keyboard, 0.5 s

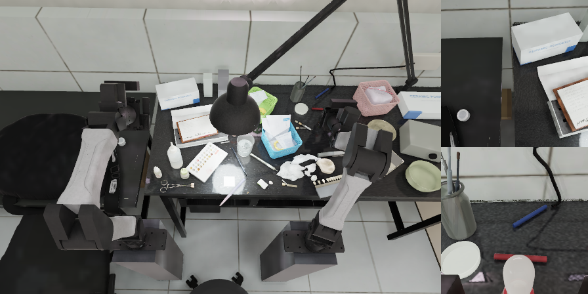R 455 898 679, 2 38 92, 100 1 -2, 36. L -274 718 519, 0 69 72, 100 1 -2, 74. Camera 929, 1 86 51, 100 -1 0

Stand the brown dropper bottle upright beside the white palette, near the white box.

R> r29 w1 x36
